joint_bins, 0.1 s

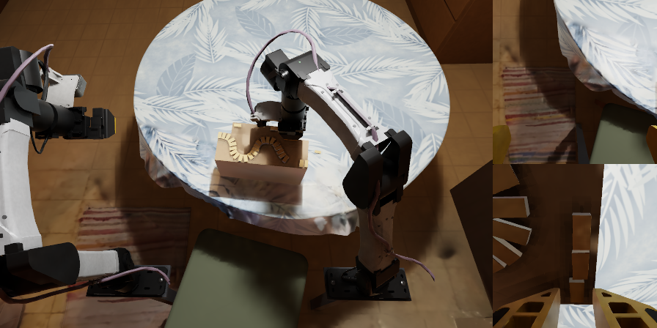R joints 31 118 119 -86 8 -53, 365 -120 174, 14 -7 -99, 98 -11 15, 22. L joints 13 77 98 -83 8 11, 279 354 305, 48 -2 -88, 1 -100 3, 93. Camera -112 -23 841, 48 3 -87, 2 -100 -2

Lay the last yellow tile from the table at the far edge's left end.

120 123 123 134 120 122 62 128 128 128 128 128 128 255
